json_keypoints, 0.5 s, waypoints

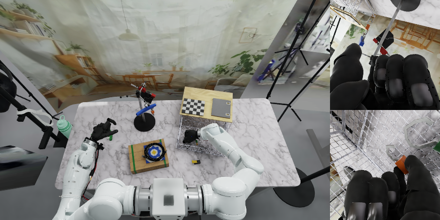R 464 -149 39, 0 0 -100, -26 -97 0, 12, tips 8 -131 190, 20 -143 182, 11 -119 114, 15 -111 103, 21 -115 96. L 424 307 309, 29 -86 -42, 96 25 16, 31, tips -32 136 201, -22 165 201, -11 118 119, -7 115 105, 2 117 92. Camera -119 -7 1290, 56 2 -83, -1 -100 -3
{"right": {"points": [464.2, -148.2, 159.0, 467.8, -133.2, 38.9, 459.6, -164.0, 39.1], "thumb": [7.6, -131.0, 189.6], "index": [19.9, -142.8, 181.9], "middle": [10.5, -119.2, 113.6], "ring": [14.6, -111.1, 102.9], "little": [20.8, -114.9, 96.2]}, "left": {"points": [388.7, 409.7, 359.9, 448.2, 313.0, 313.5, 399.4, 300.3, 305.3], "thumb": [-31.8, 136.0, 201.2], "index": [-21.8, 165.1, 200.7], "middle": [-11.2, 118.2, 119.0], "ring": [-7.2, 114.5, 105.2], "little": [1.9, 117.2, 92.0]}}

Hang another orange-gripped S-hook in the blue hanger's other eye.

{"right": {"points": [444.1, -131.2, 257.1, 466.3, -128.9, 138.8, 461.4, -148.3, 139.2], "thumb": [6.9, -130.4, 190.0]}, "left": {"points": [388.4, 410.1, 360.0, 447.3, 313.3, 313.3, 399.6, 301.0, 305.4], "thumb": [-31.8, 135.9, 201.2]}}
